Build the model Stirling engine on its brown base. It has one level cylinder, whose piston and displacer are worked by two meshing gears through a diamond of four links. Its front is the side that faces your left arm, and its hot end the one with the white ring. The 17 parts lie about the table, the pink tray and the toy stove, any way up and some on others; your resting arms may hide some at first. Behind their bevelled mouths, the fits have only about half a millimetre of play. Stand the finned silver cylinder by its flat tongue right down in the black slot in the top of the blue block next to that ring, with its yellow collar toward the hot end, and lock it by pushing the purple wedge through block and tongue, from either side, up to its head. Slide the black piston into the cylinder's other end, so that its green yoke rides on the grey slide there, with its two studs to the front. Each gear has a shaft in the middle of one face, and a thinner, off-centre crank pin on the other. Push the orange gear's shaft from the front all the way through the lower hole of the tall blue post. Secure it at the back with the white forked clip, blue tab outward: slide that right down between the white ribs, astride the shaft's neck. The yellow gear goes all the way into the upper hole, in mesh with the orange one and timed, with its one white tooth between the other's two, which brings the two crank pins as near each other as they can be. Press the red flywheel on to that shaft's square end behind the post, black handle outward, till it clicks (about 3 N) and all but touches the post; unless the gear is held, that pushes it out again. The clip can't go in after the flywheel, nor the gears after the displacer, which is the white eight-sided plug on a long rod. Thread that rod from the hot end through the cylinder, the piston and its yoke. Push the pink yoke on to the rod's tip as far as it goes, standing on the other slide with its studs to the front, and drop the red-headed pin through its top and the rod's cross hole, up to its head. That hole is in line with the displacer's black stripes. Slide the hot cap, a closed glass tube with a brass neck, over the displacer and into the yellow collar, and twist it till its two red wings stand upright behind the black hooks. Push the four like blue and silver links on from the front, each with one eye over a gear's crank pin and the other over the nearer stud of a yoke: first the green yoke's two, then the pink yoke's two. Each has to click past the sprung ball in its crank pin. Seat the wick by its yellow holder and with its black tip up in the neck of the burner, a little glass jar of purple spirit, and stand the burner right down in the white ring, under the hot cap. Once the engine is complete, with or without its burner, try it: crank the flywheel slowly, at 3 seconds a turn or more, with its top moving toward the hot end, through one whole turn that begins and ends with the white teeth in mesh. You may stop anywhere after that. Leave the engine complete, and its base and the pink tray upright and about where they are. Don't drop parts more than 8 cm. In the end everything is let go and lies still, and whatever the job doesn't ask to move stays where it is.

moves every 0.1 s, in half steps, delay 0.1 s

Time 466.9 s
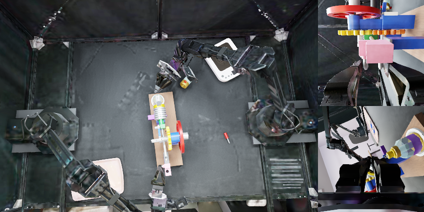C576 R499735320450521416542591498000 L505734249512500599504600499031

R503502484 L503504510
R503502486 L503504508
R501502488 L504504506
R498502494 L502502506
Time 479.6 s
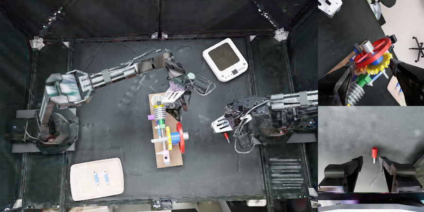C576 R574751284506597476593503536029 L525705291530565430456444429053

R512510497500494494500 L555506546482490471500
R512508497500496496500 L553516552484488475500
R508504501 L555528550486488475500
R508504501 L559536550486486473500
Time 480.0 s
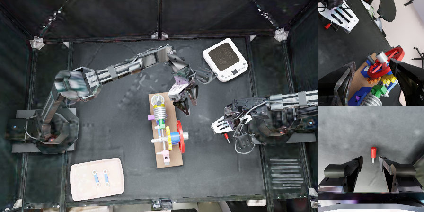C576 R574752283508597476593502538029 L533709298542554427451446432053

R506502498 L542522537489490479500
R504502498 L534528528493492486500
L536542526495492486500
L540554527495490486500
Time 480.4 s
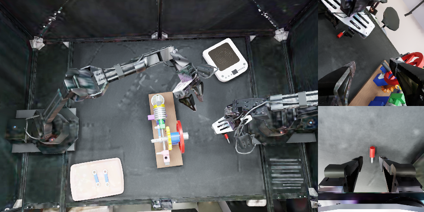C576 R575752283509597476592501538029 L540716303549547427449448432053

L530540524495492490500
L523532518497492492500
L517530511498494494500
L515530509498494494500
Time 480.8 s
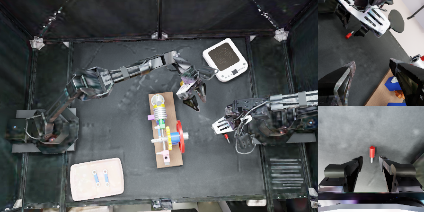C576 R575752283509597476592501538029 L545725305553545428449449431053

L512528505496496496500
L510524503
L508518499
L508514501
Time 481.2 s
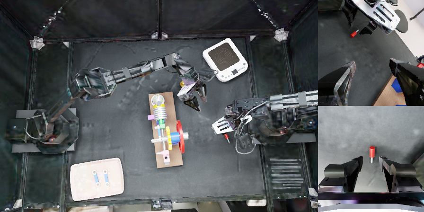C576 R575752283509597476592501538029 L546731306554545429450450430053

L508512499
L508510501
L508508497498498496500
L508504497
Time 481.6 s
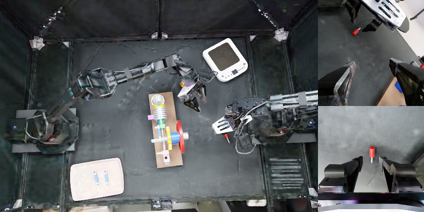C576 R575752283509597476592501538029 L547734306554545429450450429053

L506500496
L504496496
L504494496
L504494496
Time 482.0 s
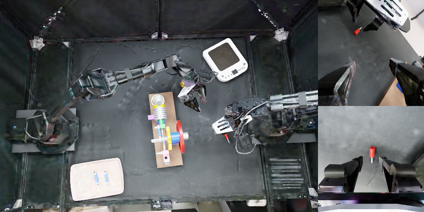C576 R575752283509597476592501538029 L547735306555545430450450429053

L504494496
L502498496
hold
hold
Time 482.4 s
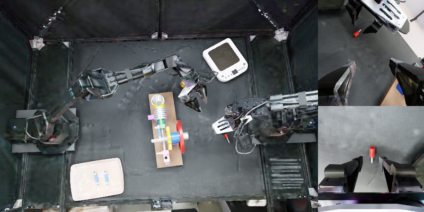C576 R575752283509597476592501538029 L548734306556544429450450429053

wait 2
R502518496
R502530494
R503530492
R503526492
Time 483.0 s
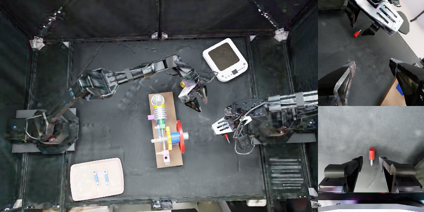C576 R575755283509597477593501538029 L548734306556544429450450429053

R503524492
R500522494
R502518494
R500516494
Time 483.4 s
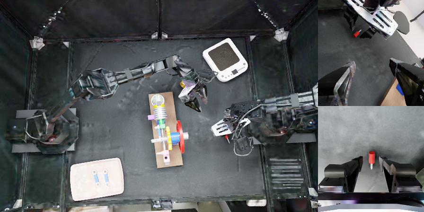C576 R576760282509597477593501537029 L548734306556544429450450429053

R502514494
R502516494
R502514494
R502508496
